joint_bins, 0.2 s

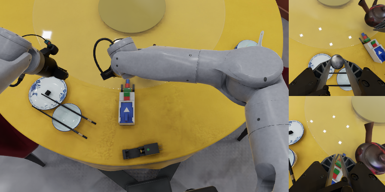R joints -12 -74 -9 -77 129 33 -51, 517 43 128, 38 14 -91, 35 -94 0, 10. L joints -12 -43 36 -77 -84 45 -21, 522 245 165, 23 -20 -95, -64 -77 0, 34. Camera 104 19 856, 37 -7 -93, -19 -98 0

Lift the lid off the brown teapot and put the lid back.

133 146 128 116 127 133 133 129 128 128 128 128 128 128 128 69
